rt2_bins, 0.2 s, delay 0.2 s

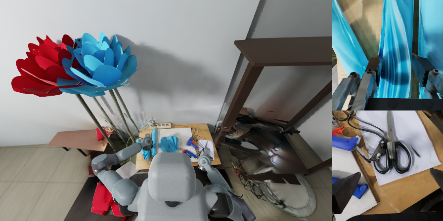R 425 -296 64, 52 -22 -82, -39 -92 0, 101. L 519 241 23, 34 13 -93, 4 -99 -12, 44. Camera -125 0 1259, 68 4 -73, 3 -100 -3

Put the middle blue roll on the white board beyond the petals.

0 128 128 128 128 128 128 0 140 114 147 132 126 105 255
